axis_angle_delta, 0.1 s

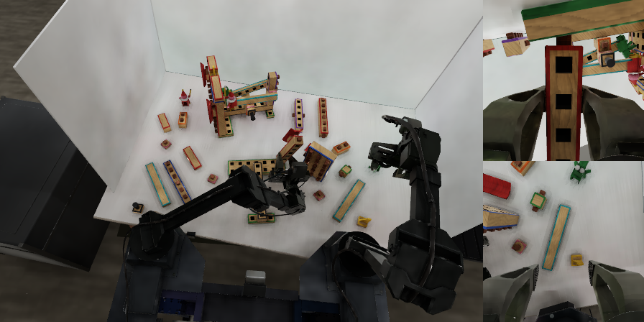R 227 -364 257, 17 -6 -98, -31 -95 1, 55. L 369 -97 72, 98 17 -8, -16 97 17, 31. Camera -197 31 996, 50 3 -87, 7 -100 1

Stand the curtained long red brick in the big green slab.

right position: 0.0 0.0 0.0; rotation: 0.36 0.54 0.76 0.1; gripper: 5.6
left position: -1.4 -1.4 -0.9; rotation: 0.08 0.43 -0.90 2.2; gripper: 0.0
